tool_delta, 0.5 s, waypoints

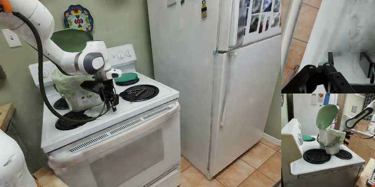R -209 407 710, 0 100 -1, -75 0 66, 46. Camera 434, -6 43 90, 99 13 0

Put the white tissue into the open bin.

R501500515500500500501
